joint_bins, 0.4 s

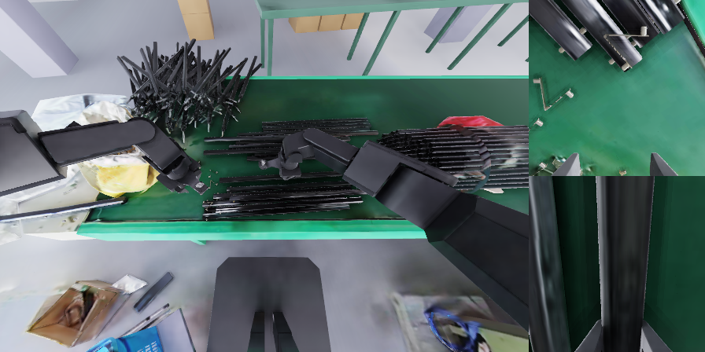R joints -45 13 65 -60 -31 52 69, 549 -59 19, 0 2 -100, 100 8 0, 19. L joints 61 -50 -88 96 16 -68 -36, 463 261 106, 1 -1 -100, -81 59 -2, 39. Torso joints 20. Base. Camera 220 25 586, 50 0 -87, 0 -100 0

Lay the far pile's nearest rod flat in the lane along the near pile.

128 130 128 128 129 128 128 1 128 128 128 128 128 128 128 102 128 128 128 128
